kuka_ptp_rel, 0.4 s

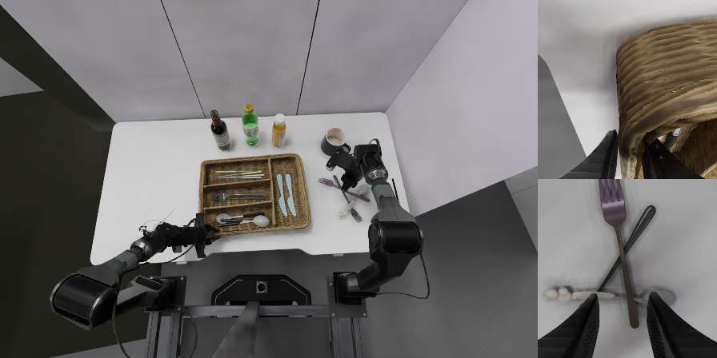R joints -1 105 -74 -6 64 -53, 349 -336 123, 2 -5 -100, 80 -60 4, 32. L joints -21 81 -19 -68 28 -52, 175 140 68, 15 -52 -84, 99 7 13, 17. Camera 29 -39 1012, 35 -1 -94, -2 -100 1

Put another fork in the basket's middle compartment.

R: PTP_REL {A1 -3.43, A2 -0.23, A3 -0.14, A4 0.92, A5 0.96, A6 -7.50}
R: GRIP(32.9)
L: GRIP(7.5)
